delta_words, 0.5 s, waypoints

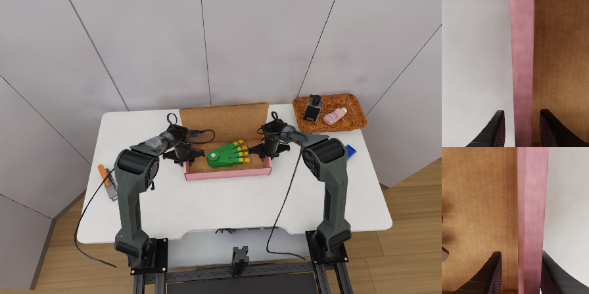R 167 1013 505, 1 100 -1, 100 0 8, 29. L -168 1008 482, -1 100 -3, 100 1 7, 29. Camera 1051, -2 88 48, 100 2 0

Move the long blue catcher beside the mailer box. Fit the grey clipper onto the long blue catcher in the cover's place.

R right 11 up 68 cw 1 tipleft 1 open 1 L left 23 up 84 near 5 tipaway 2 ccw 2 open 5
